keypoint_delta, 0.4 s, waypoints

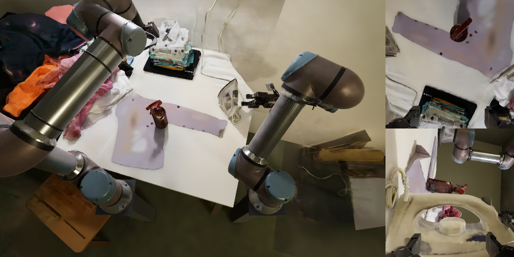R 248 947 665, -100 -8 0, 8 -98 -18, 88. L -204 606 695, 10 96 27, -99 12 -5, 87. Camera 1053, -2 88 47, 100 2 0

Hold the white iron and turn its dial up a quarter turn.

R500500500500499500500500500 L671536543491505462499508476
